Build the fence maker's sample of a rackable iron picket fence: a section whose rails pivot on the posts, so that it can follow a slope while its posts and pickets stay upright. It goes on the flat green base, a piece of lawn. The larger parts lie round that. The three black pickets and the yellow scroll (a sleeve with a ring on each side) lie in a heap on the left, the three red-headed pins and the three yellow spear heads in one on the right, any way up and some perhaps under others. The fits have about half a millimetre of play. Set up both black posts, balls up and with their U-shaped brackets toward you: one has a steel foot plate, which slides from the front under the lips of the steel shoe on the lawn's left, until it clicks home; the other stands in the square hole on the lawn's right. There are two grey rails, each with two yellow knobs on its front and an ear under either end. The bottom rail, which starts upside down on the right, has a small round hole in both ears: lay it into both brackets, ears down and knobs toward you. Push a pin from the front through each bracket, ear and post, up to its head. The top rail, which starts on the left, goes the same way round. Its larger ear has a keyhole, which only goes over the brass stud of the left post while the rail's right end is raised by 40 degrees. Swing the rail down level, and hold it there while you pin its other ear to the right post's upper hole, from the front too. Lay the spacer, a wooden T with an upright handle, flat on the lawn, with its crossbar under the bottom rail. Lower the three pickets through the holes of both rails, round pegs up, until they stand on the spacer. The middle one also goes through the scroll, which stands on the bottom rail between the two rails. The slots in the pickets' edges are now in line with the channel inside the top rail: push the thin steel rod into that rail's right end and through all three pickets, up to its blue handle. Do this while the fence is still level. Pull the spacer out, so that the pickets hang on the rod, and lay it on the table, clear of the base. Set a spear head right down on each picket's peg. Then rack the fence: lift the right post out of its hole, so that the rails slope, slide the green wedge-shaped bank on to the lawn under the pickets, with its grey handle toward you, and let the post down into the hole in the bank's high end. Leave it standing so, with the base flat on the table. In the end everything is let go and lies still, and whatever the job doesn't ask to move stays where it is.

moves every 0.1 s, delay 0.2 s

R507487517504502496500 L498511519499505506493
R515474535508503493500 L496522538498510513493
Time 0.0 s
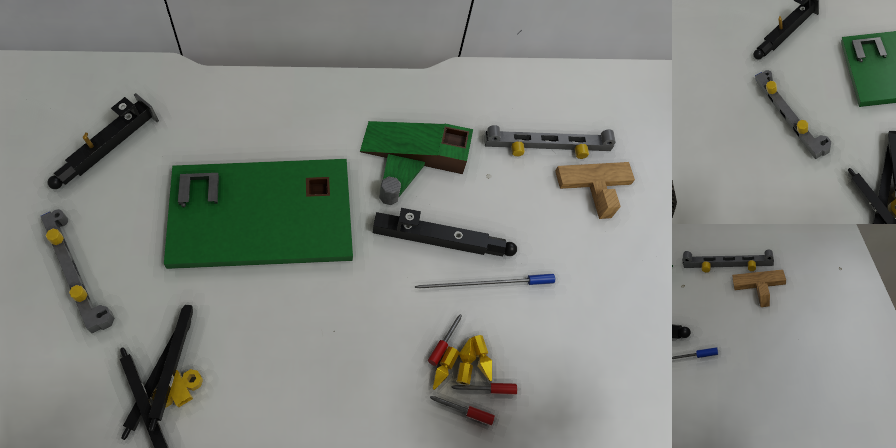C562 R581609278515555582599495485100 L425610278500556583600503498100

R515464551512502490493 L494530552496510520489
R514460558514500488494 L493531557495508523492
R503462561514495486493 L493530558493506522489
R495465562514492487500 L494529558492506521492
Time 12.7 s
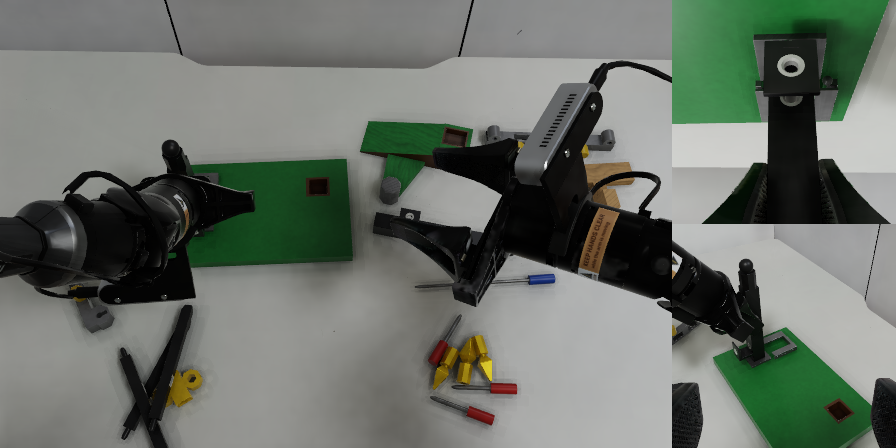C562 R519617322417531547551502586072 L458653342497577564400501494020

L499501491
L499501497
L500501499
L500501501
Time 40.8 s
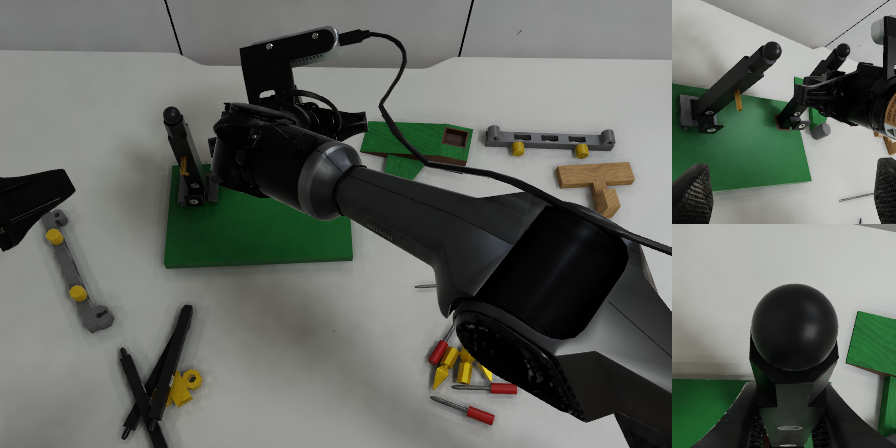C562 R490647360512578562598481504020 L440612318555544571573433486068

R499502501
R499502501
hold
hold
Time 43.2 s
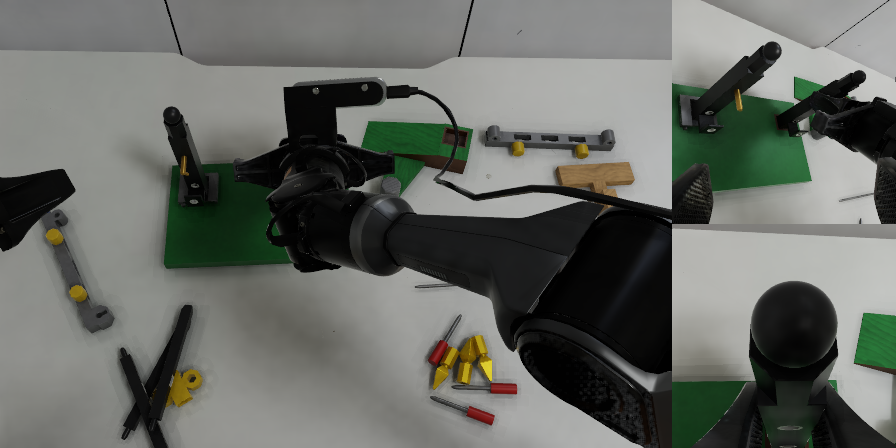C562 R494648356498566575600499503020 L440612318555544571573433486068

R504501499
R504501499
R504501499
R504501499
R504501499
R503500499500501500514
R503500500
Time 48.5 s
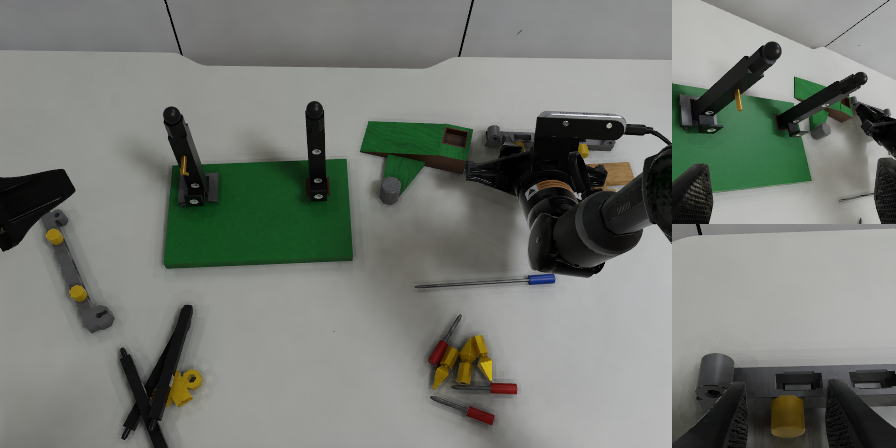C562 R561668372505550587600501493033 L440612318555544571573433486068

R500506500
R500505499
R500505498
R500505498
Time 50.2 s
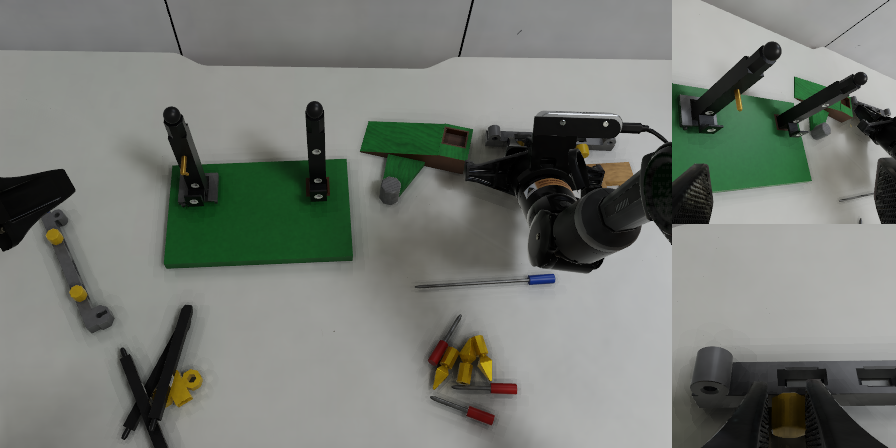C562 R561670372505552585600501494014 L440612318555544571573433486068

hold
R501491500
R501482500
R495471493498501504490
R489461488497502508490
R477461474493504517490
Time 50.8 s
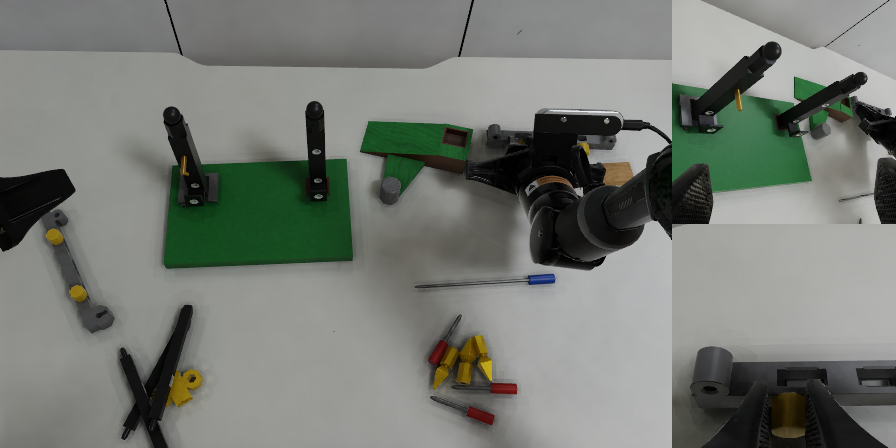C562 R561669372504553585600501495014 L440612318555544571573433486068

R464465463489505525490
R455469456486506531490
R453471454484507532490
R454474454483508532490
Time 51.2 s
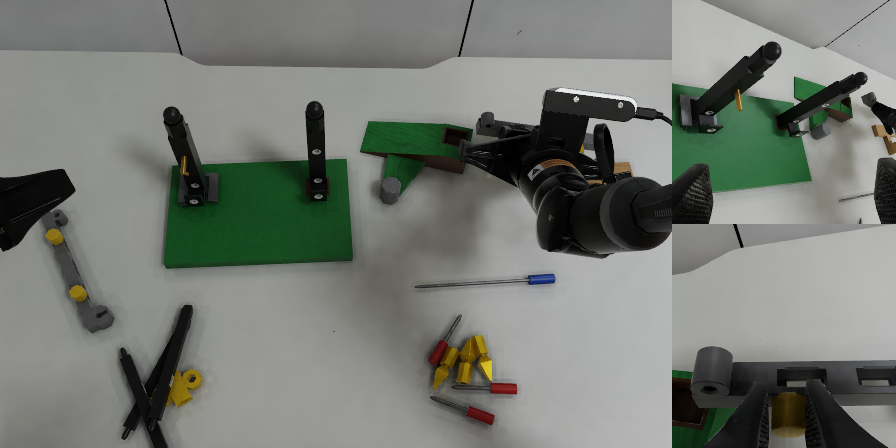C562 R553656365497560580598518491014 L440612318555544571573433486068

R454478455481507531490
R454485455478508530490
R454491454476507528490
R454497454473507525490
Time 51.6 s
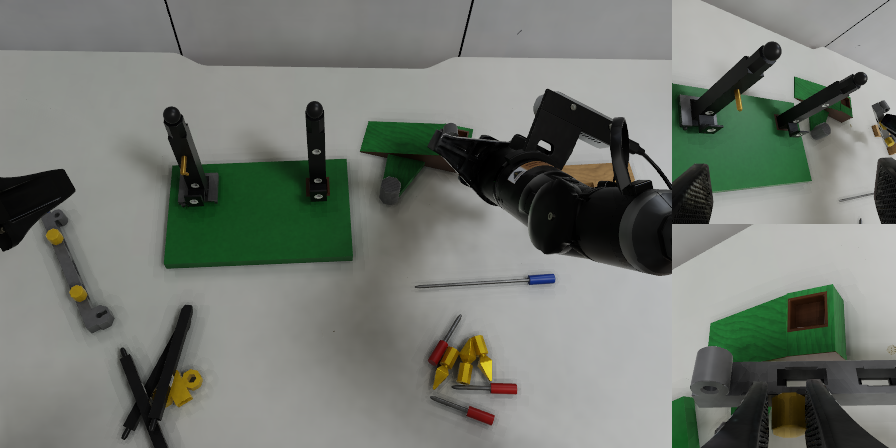C562 R538647351480570568585547477015 L440612318555544571573433486068

R453499456472507524490
R455503457470508520490
R456506457468507516490
R458512457467506512490
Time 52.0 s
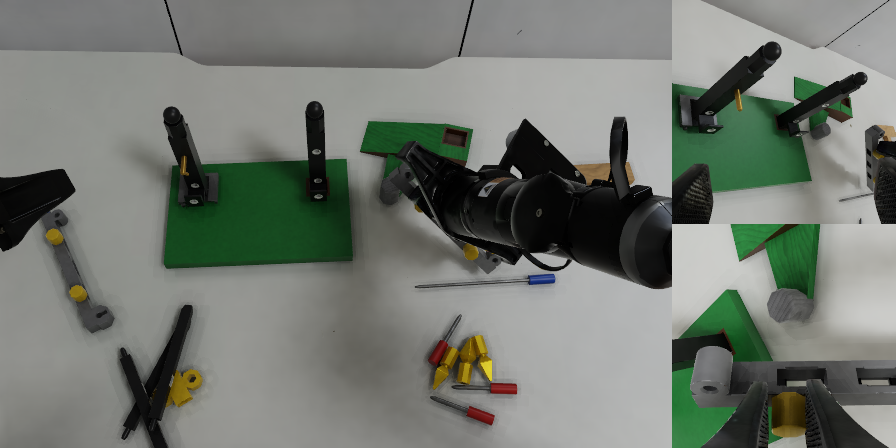C562 R524648337464581547568557454015 L440612318555544571573433486068

R460519457465506509490
R461524458464506506490
R461526458463507505490
R461525459463507502490
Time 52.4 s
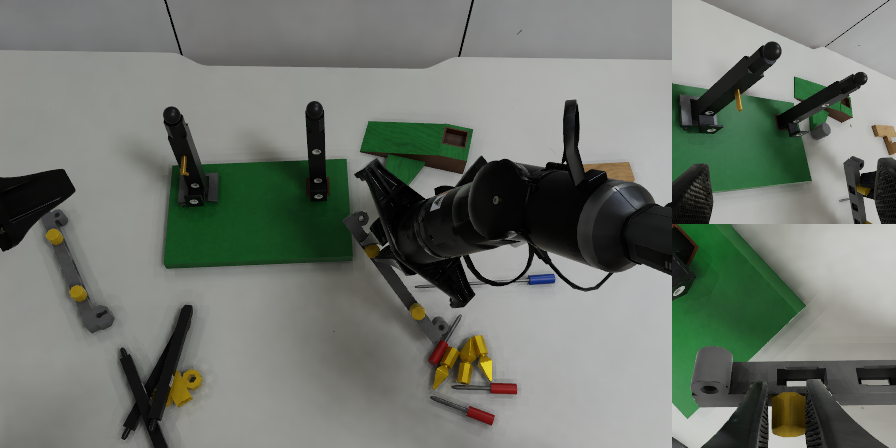C562 R511652324456588519558544431015 L440612318555544571573433486068

R461525458462506501490
R467524464468505499490
R474524470474504499490
R484520481484503499490
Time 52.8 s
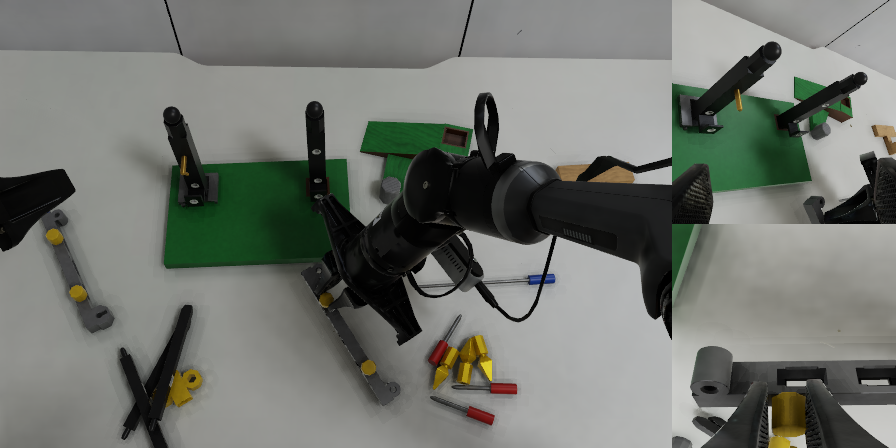C562 R499662313455589488552515416015 L440612318555544571573433486068

R491517489491503500490
R495509493496502500490
R496503496
R497502496
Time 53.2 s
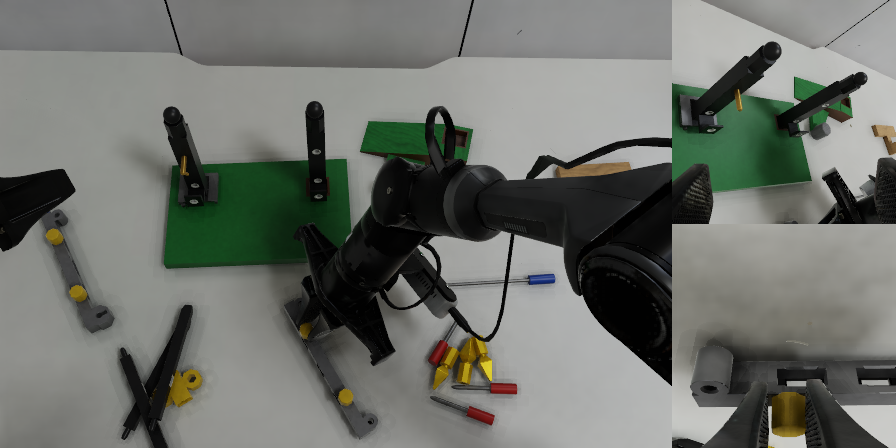C562 R494669308456586475550500413015 L440612318555544571573433486068

R497502496
R497502496
R497502496
R498502497
R499502498
hold
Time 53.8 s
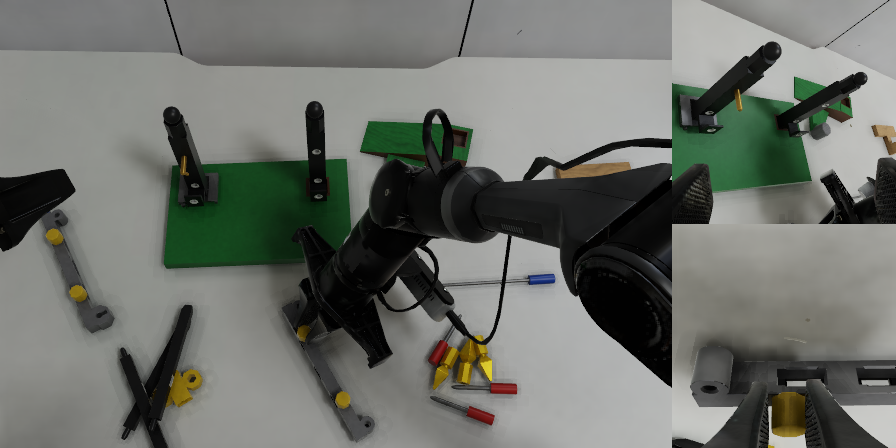C562 R494669307456586474549499413014 L440612318555544571573433486068

hold
hold
R500501500500500500514 L509510495497505513500
L518520490493511525500
R501500500500500500511 L524528486495516534493
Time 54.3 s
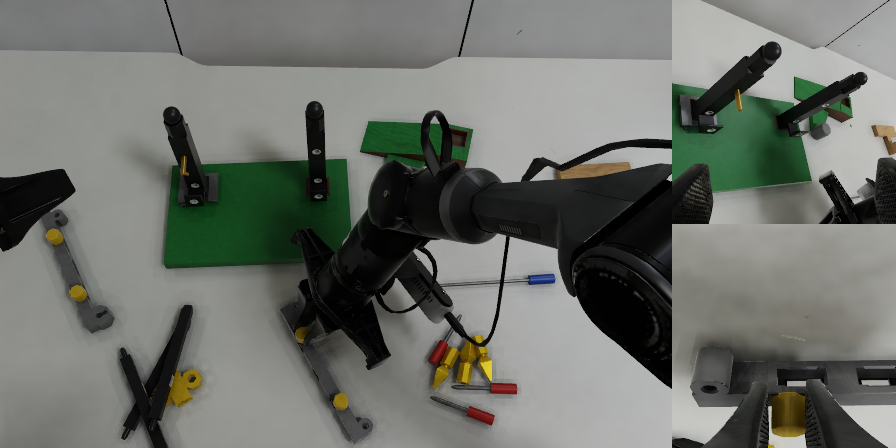C562 R493669307456586474549499413017 L441613317554546570574434486068

L523530486498517538493
R508486503 L524530487506519537492
R514474507 L524529489511520535495
R519467509507497498500 L526530490518522531492
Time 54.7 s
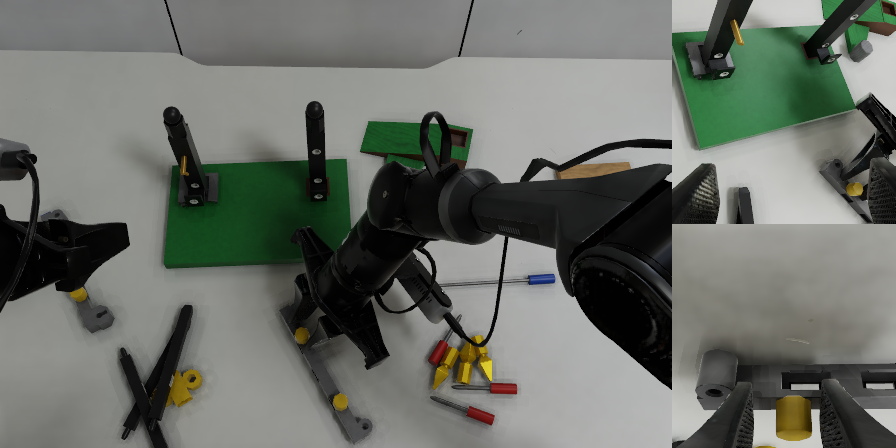C562 R493669307455586474549499413028 L452624311547570555588465469060

R522464512514495496500 L529533488521524527494
R520469512520494495505 L534536487522527520491
R517476510523493495505 L532533490521525515493
R510485508517495497500 L526522493515520507500
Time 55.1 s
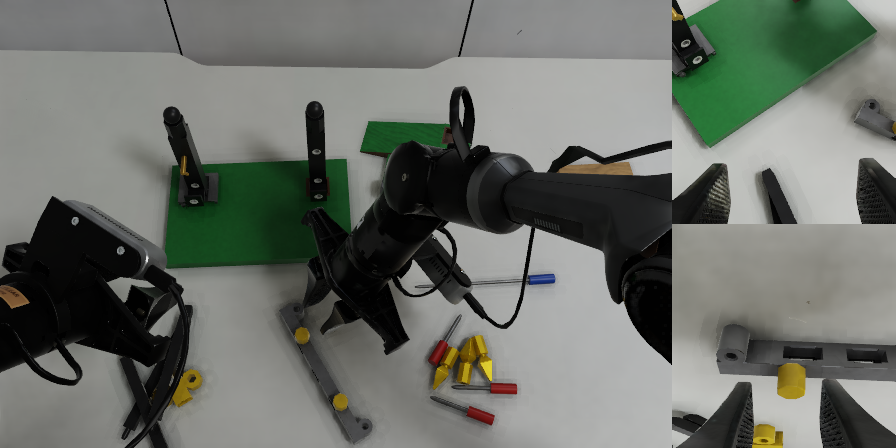C562 R498661310458589480552505415029 L461634305539573556583498444051

R511484511523493498505 L532521490510521498493
R514480513531490497505 L541527485505524493493
R518474517539486497507 L549534482497523487492
R518470520542484499505 L552535482490520482495
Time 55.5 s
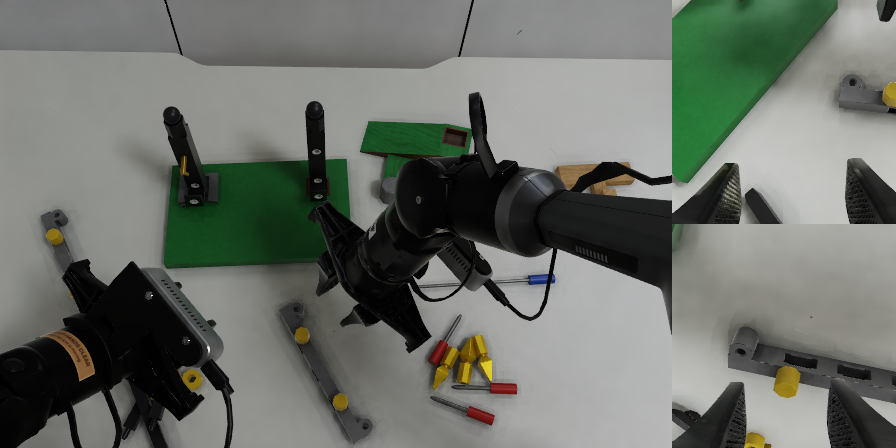C562 R503656311463593496560521423035 L468645302545569556567515427042

R519467521543483502508 L542525492491512485500
R519466521543482503506 L532514501496506489500
R520462521542482506509 L521503507500502493500
R521458522542482509507 L513499505501501495500
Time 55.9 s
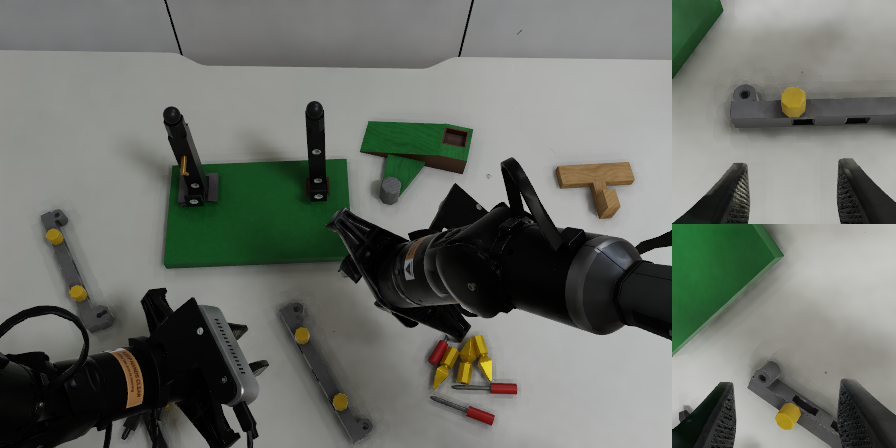C562 R510649315463588530573547451044 L480657297562568539552502415036

R524454523541481511511 L508497503501501497500
R526450523540480513508 L507496502501501497500
R525448520535479515512 L507496502
R524448516531478516508 L507496502
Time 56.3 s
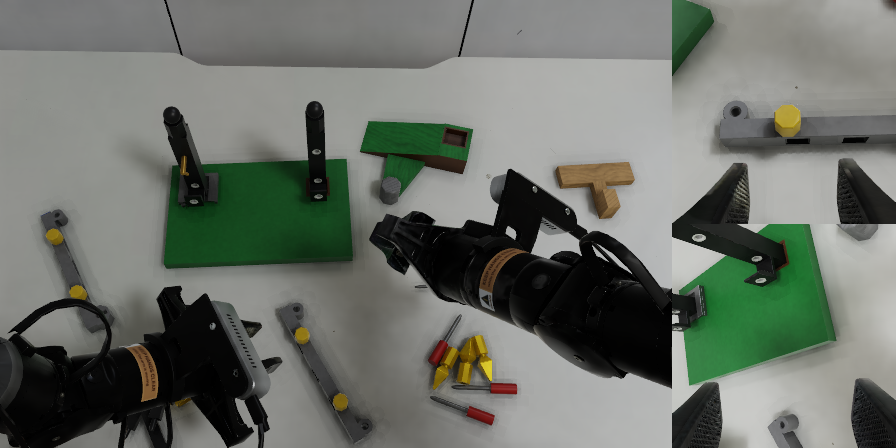C562 R519639322449565556574567490057 L483658298564566539552500414036

R518457510523480513507 L506497501
R512468505515482510500 L504498500
R505481502508489506500 L502499500
R501487502505494503500
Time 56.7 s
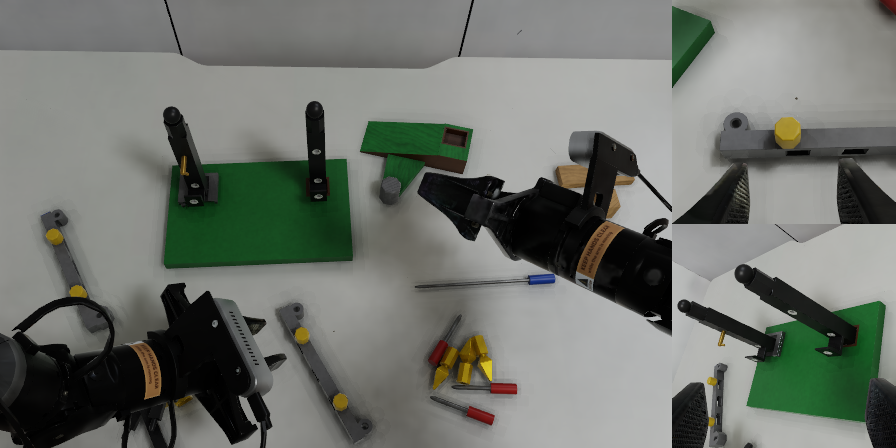C562 R528625328428537559561575526068 L484658298566564539551500414036

R500492502503498501500
R501493503
R500494502
R500494502
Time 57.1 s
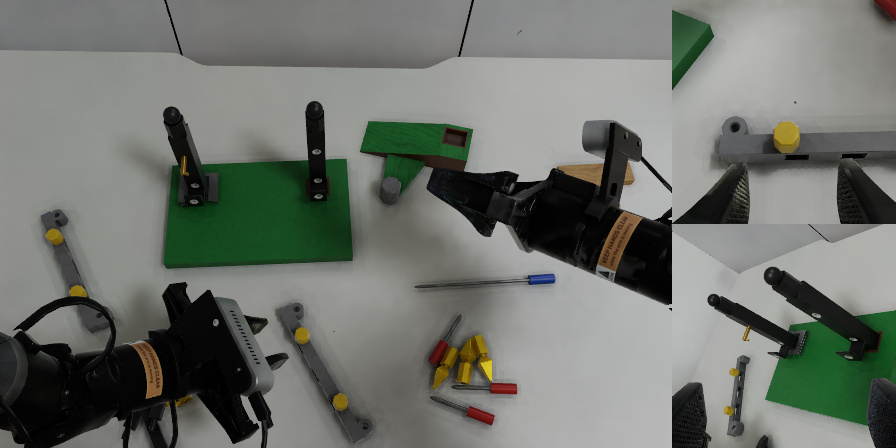C562 R528622328423532556556576533069 L485657299566564539551499414036

R500494502
R500496502
R501497501
hold
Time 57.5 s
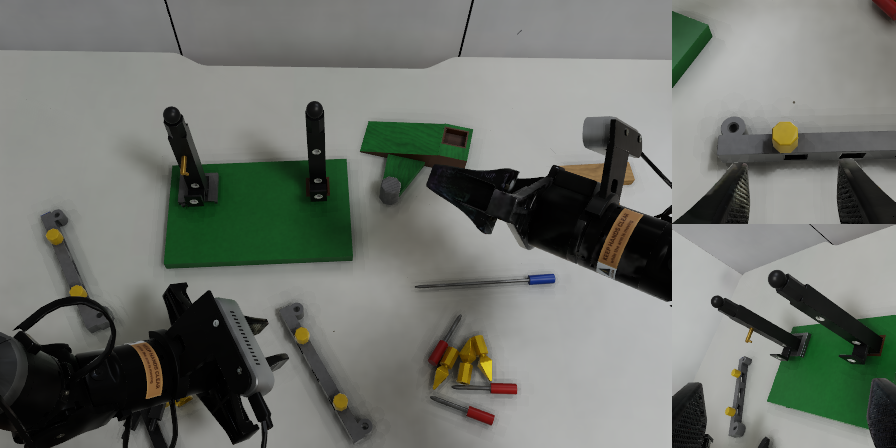C562 R528621329423531555556576534069 L485657298566564539551499414036

hold
hold
hold
L507507505
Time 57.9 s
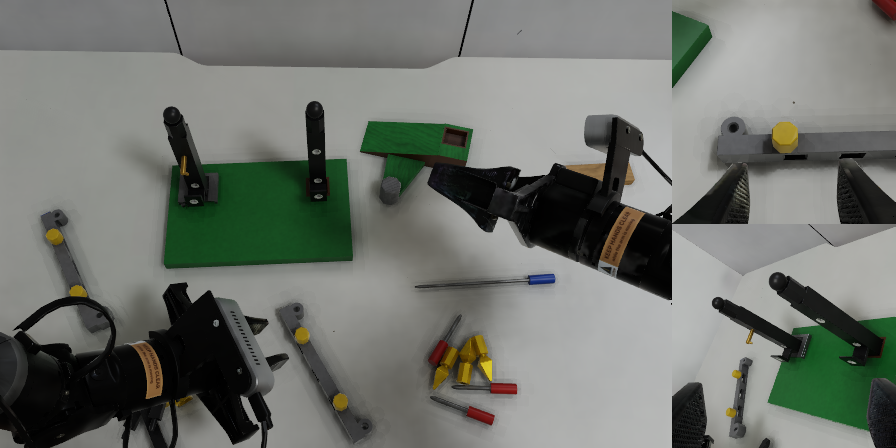C562 R528621329423531555555576535069 L485657298566564539551499414036

L513512509500499501500
L514511510
L512510510
L510509508
L509508507
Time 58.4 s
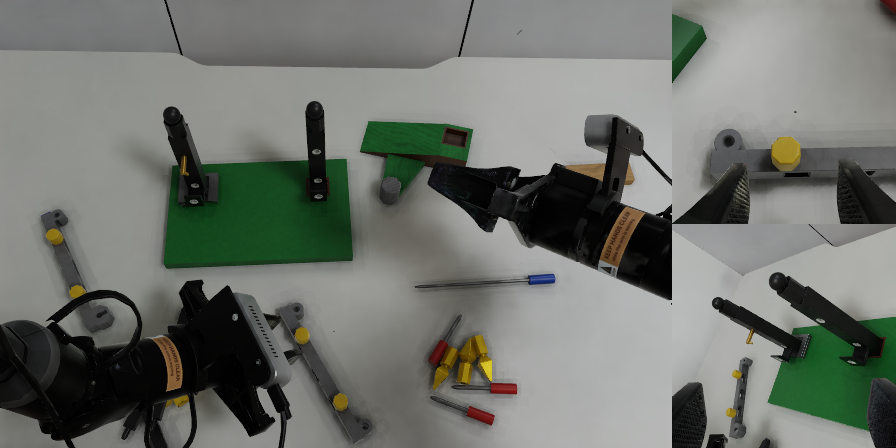C562 R528621329423531555555576535069 L488661301566565538551498414036

L508506505
L507505505
L506505504
L506505504
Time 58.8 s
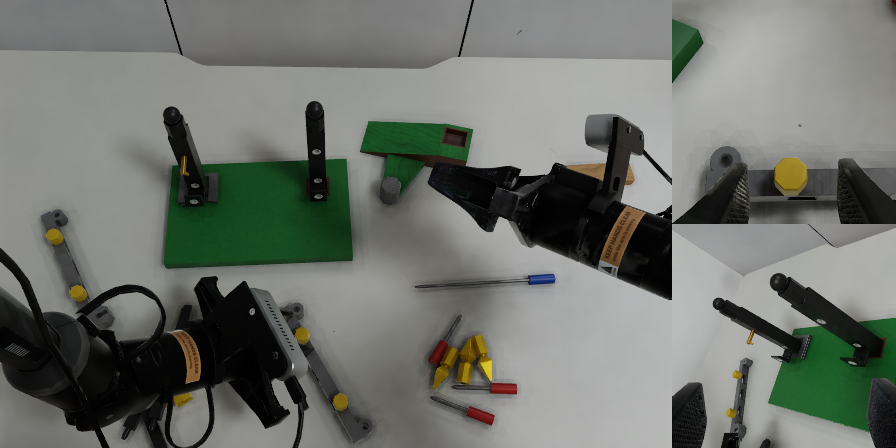C562 R528621329423531556555576535069 L491664303566565538552499414036

L506505504
L505504503
L503502502
L502500501
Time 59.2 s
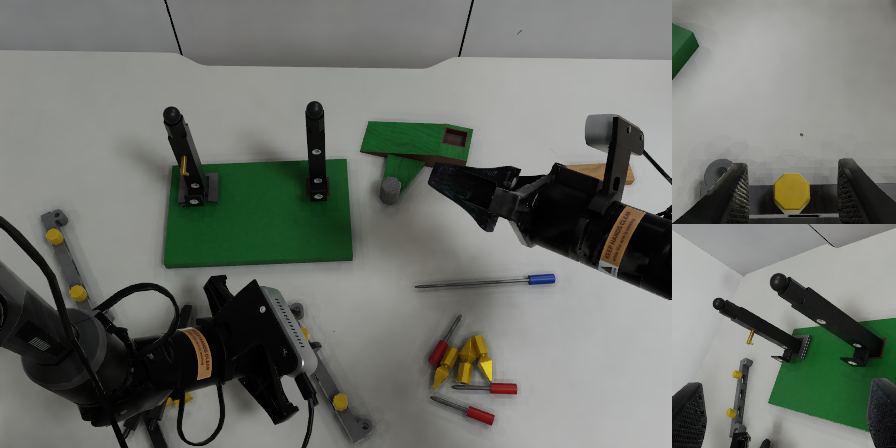C562 R528621329423531556555576535069 L493666304566565538552499414036

hold
hold
hold
hold
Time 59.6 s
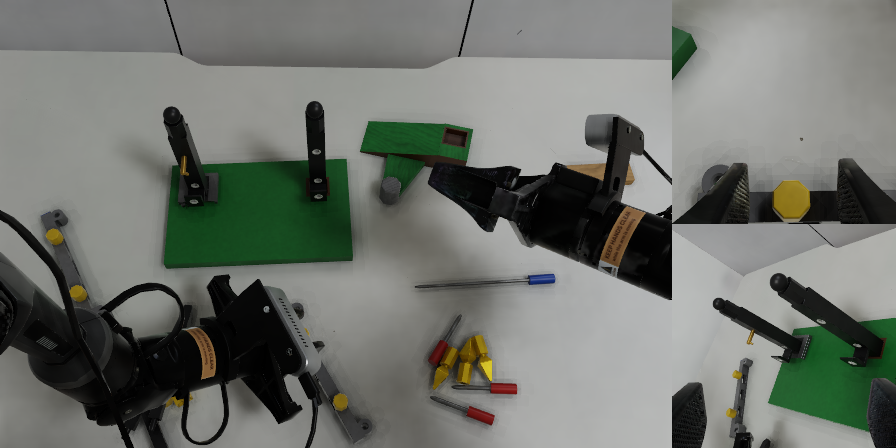C562 R528621329423531556555576535069 L494666304566565539552499414036

hold
L500500500501500500470
L500500500501500500470
L500500500500500500485
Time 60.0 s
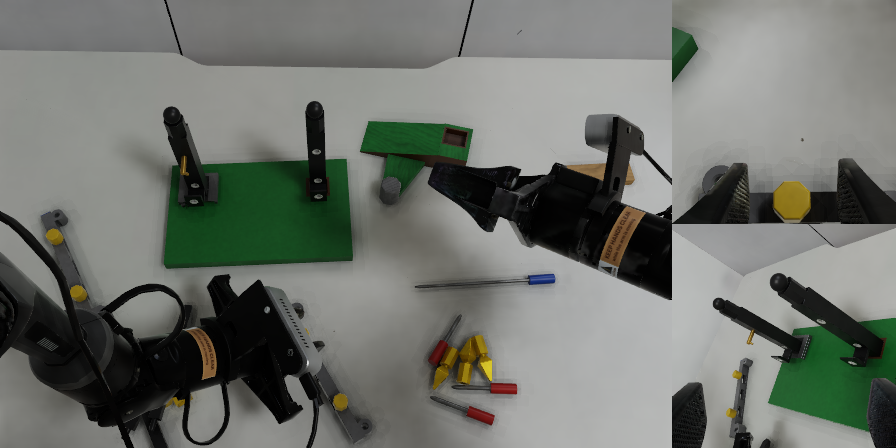C562 R528621329423531556555576535069 L494666304565565539552500414022

L500501500500500500493
L499501500500500500493
L500501500500500500493
hold
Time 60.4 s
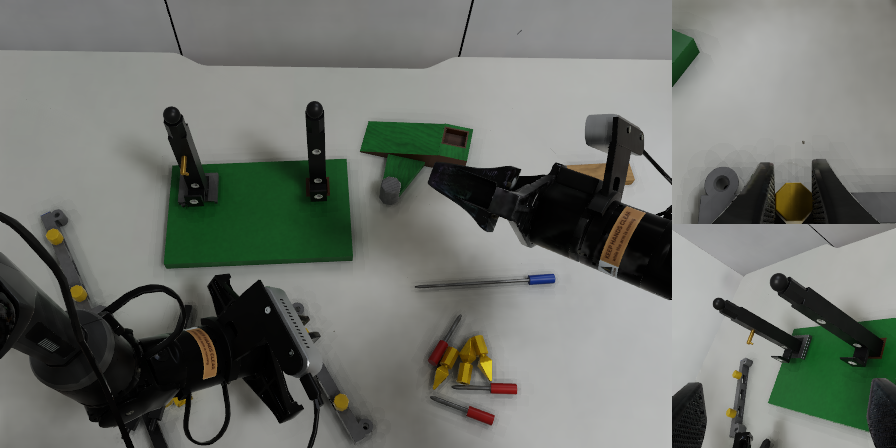C562 R528621329423531556555576535069 L494666305565564540552500414015

hold
L500491500
L500482500
L500472502504504503490
L500466505507507506490
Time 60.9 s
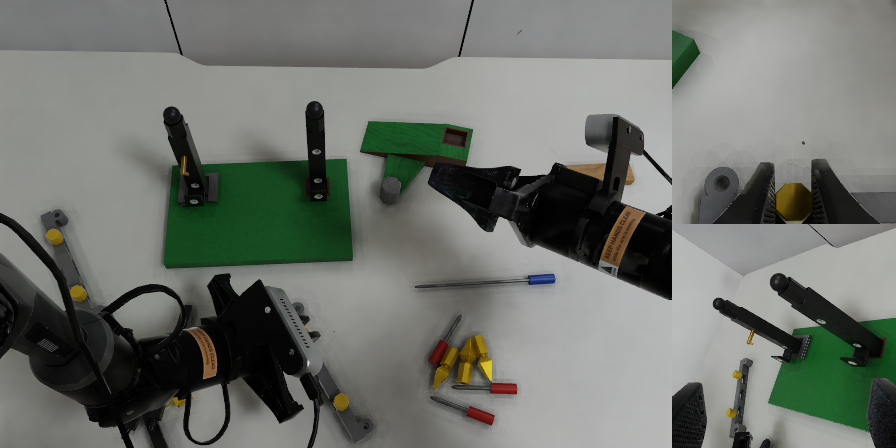C562 R528621329423531556555576535069 L494665305565564540552500415014

L499469509513512511490
L497474513517516514490
L496477516521519518490
L495478518523521520490
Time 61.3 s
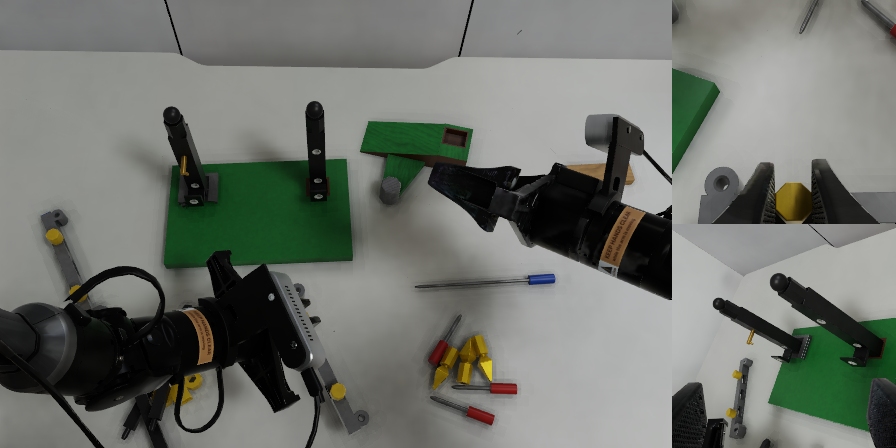C562 R528621329423531556555576535069 L494656306564565540544511411014

L496479518524521522490
L496480518523521523490
L495483518522521524490
L495485517521521525490
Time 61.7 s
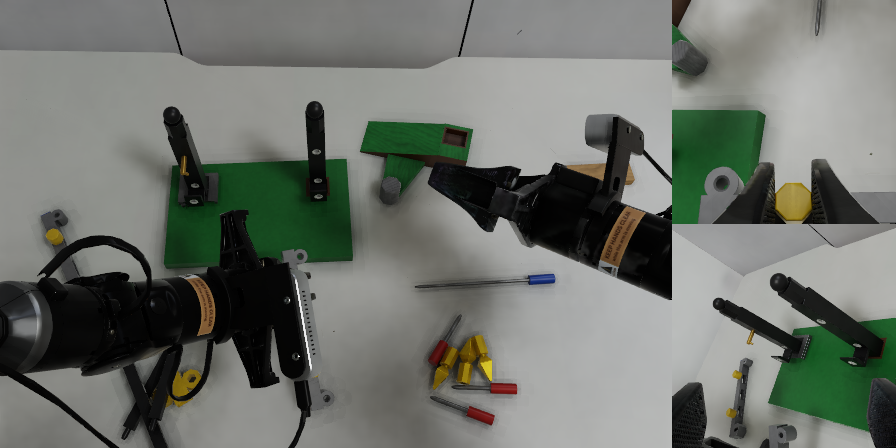C562 R528621329423531556555576535069 L493650312559569542517540410014

L495488517521521526490
L495490517521521527490
L495492518519520528490
L494494518518520529490
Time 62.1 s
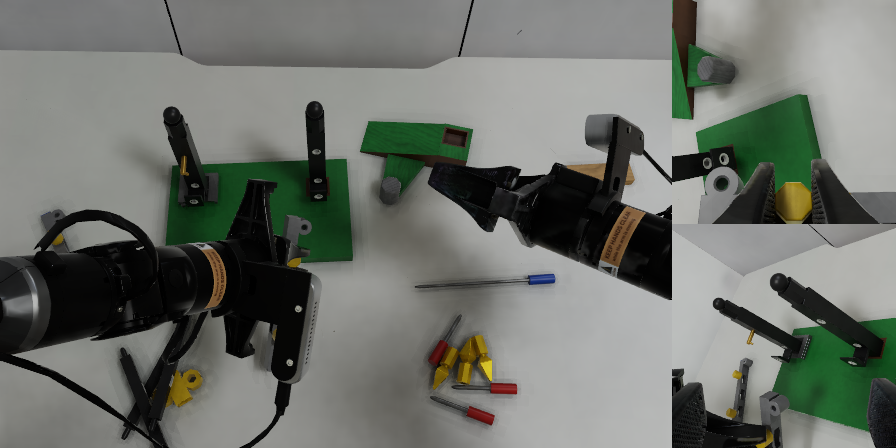C562 R528621329423531556555576535069 L491646318550574545482559422014

L493498518517519530490
L492502518515519531490
L493505518514518531490
L493506518514519532490
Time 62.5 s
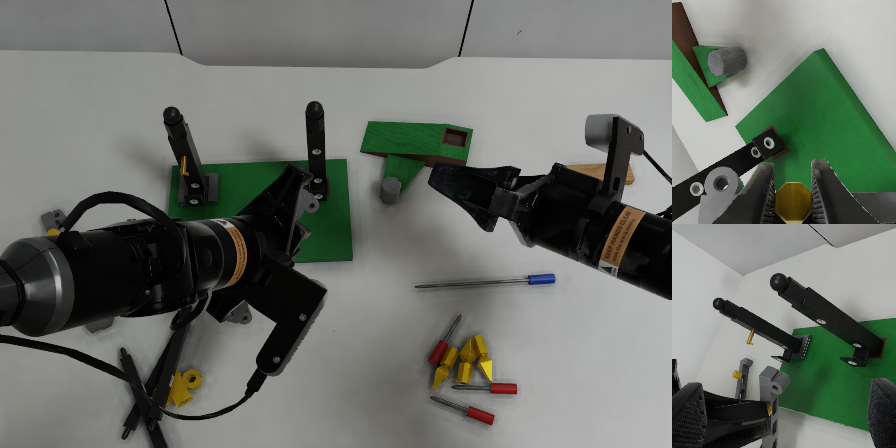C562 R528621329423531556555576535069 L490645323537578550447562442014

L493507518513519533490
L492508518512518534490
L492508518511518534490
L492508518511518535490
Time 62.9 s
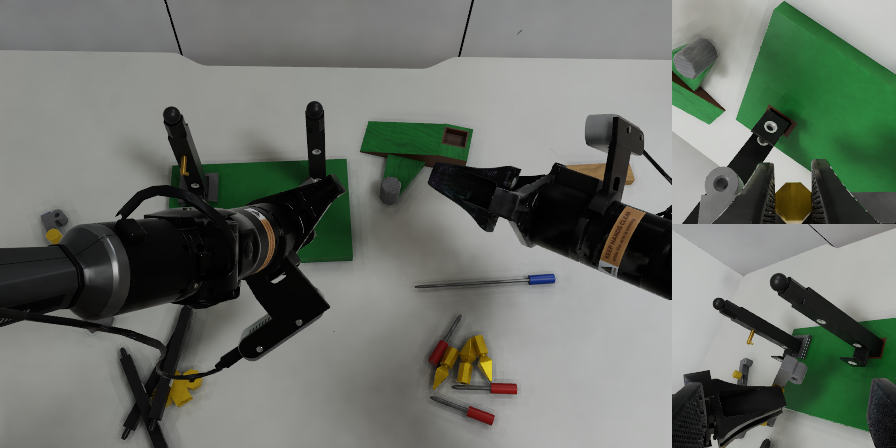C562 R528621329423531556555576535069 L489648329522581554418545465014

L491508522510516534490
L491507525510515532490
L492505528507510522490
L492502529505505513490
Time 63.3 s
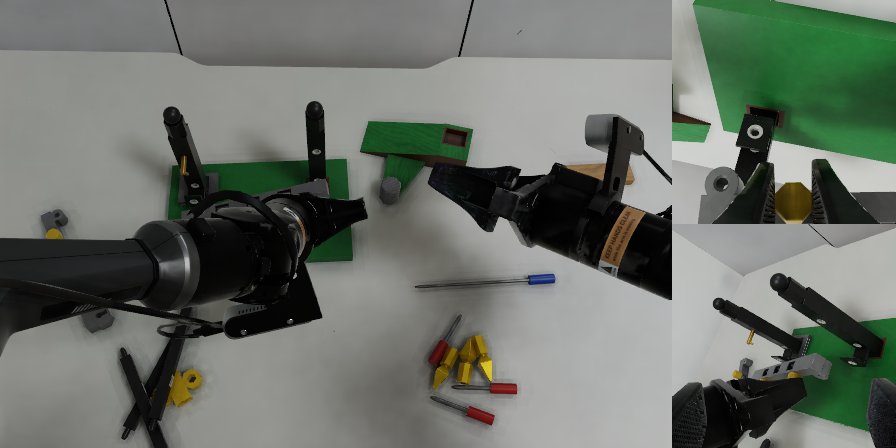C562 R528621329423531556555576535069 L489652334505580559402516487014

L494498521503502506490
L493496514503500503490
L494495508502499502490
L496495505502499502490
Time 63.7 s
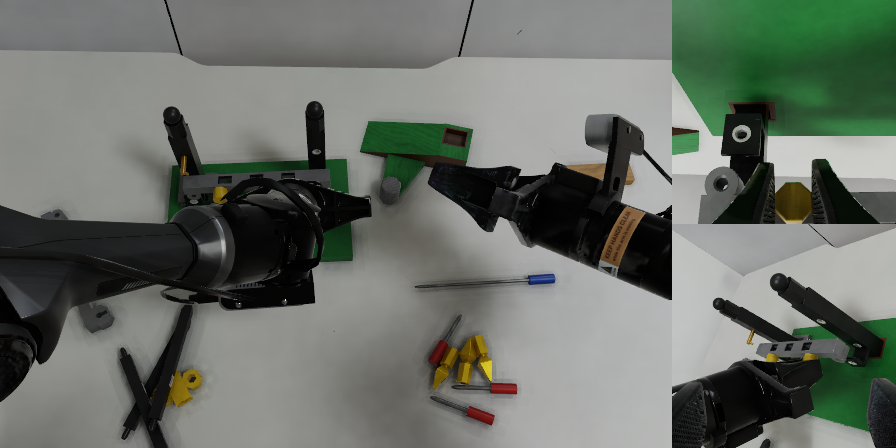C562 R528621329423531556555576535069 L488654341499578562400503494014

L496495505
L495496504
L495496503
L496497503
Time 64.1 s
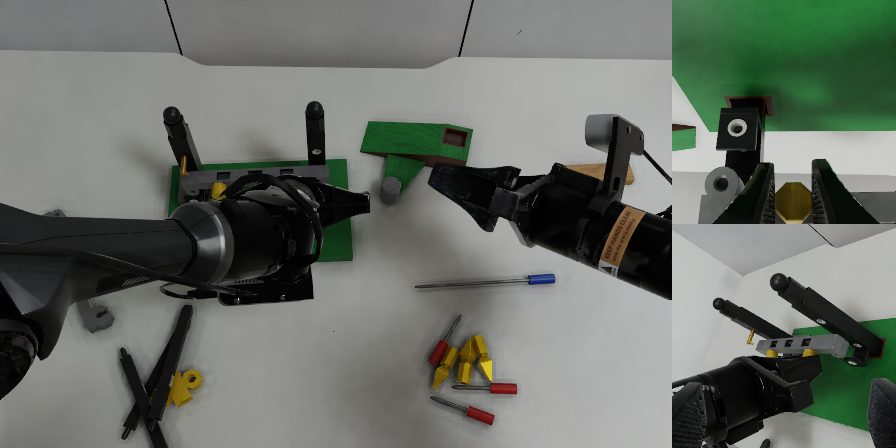C562 R528621329423531556555576535069 L488654342499578562400503494014

L498497502
L499498501
hold
hold
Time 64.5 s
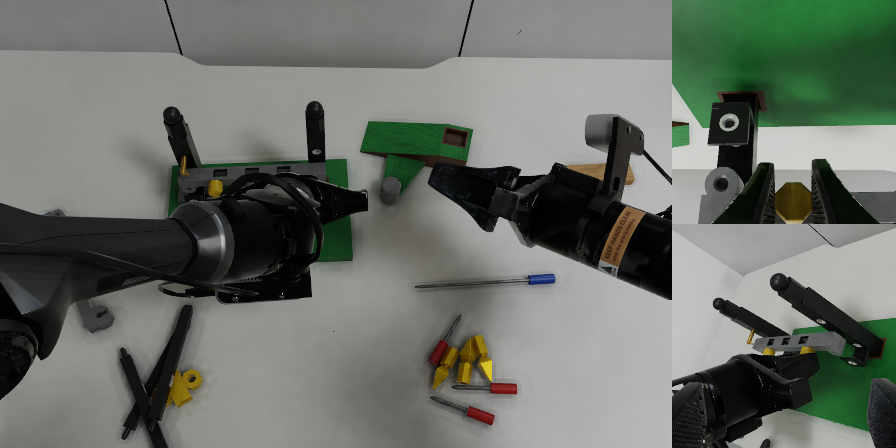C562 R528621329423531556555576535069 L487653342497577563400501494014

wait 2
L500501503
L499502505501500500490
L500502506
L500506504
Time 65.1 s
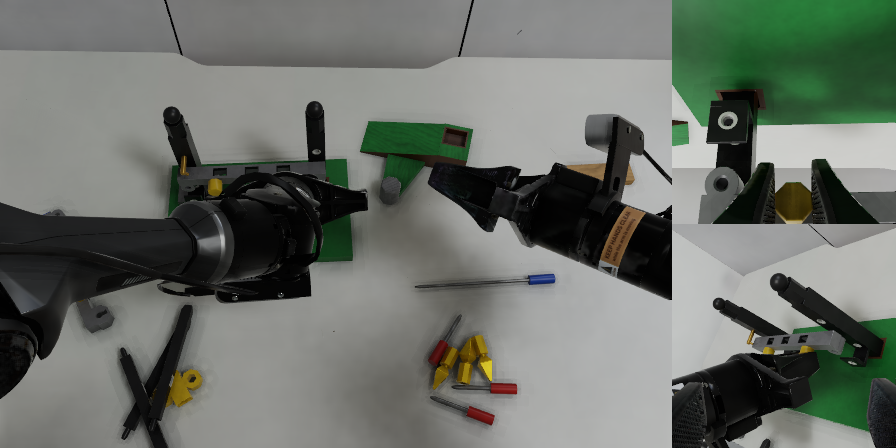C562 R528621329423531556555576535069 L487653343497577564400501494014

L501509502
L501510500
L501508500
L502506499
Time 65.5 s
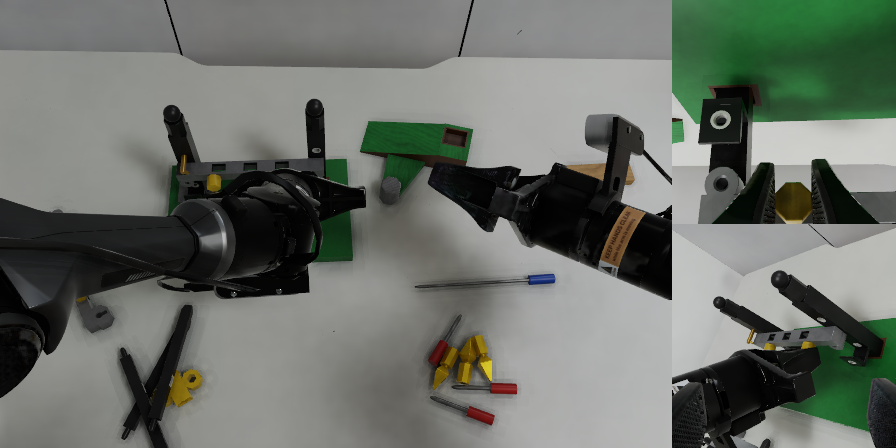C562 R528621329423531556555576535069 L486654344496576565400500494014

L502506499
L501506499
L501505499
L502505499
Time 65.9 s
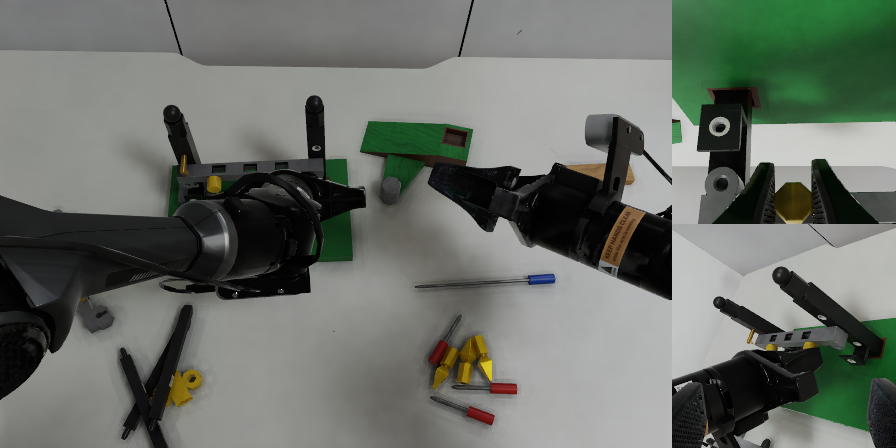C562 R528621329423531556555576535069 L486655344496576565400501493014

L501505499
L501503499
hold
hold
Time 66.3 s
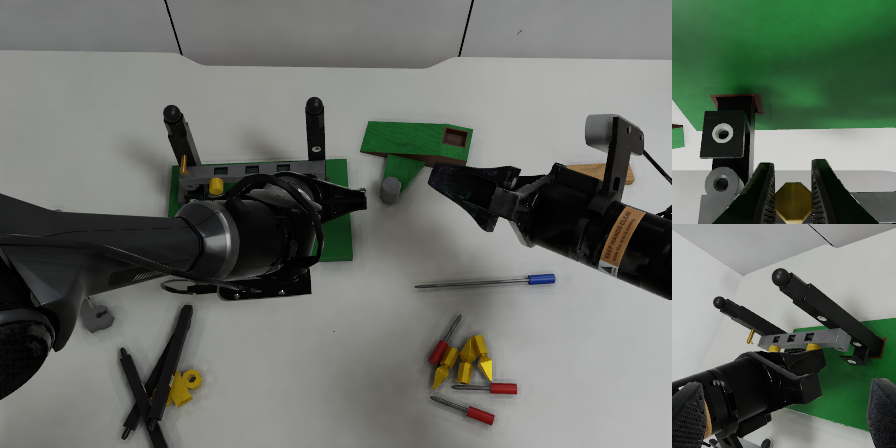C562 R528621329423531556555576535069 L487656344497577564400501494014

hold
L500502499
L500504499
L500505500
L500506500
L500507500
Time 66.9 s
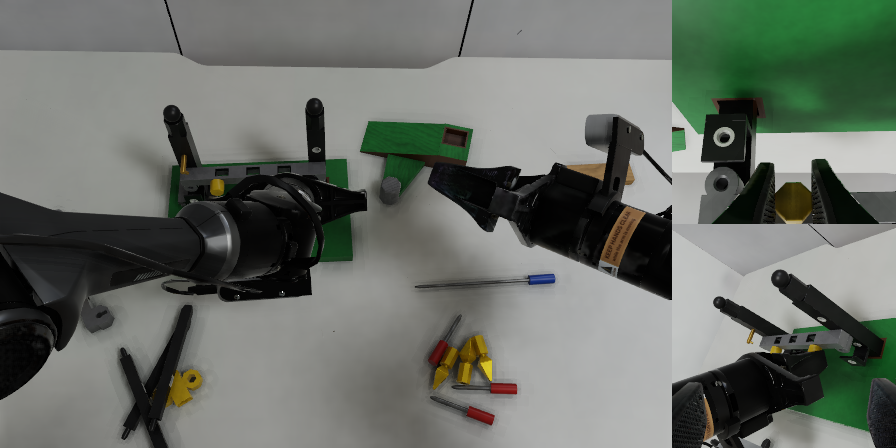C562 R528621329423531556555576535069 L487656344497577564400501494014

L500507499
L500508499
L500508499
L500509499500501501490
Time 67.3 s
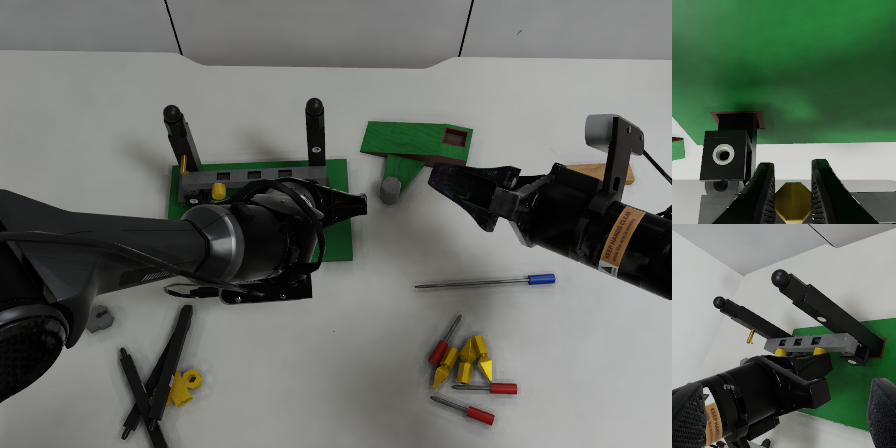C562 R528621329423531556555576535069 L487658344497577564400501494014

L500509498
L500506498
L500502499
hold
